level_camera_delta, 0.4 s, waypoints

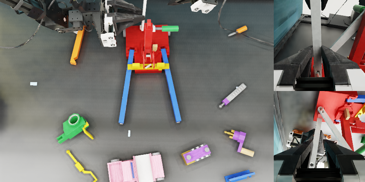R 74 632 401, -53 84 -12, 21 0 -98, 19. L -1 687 391, 100 -8 3, 2 -14 -99, 12. Camera 780, -1 96 27, 100 1 0

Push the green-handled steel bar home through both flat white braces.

R500500500500500500501 L495499485530499498488
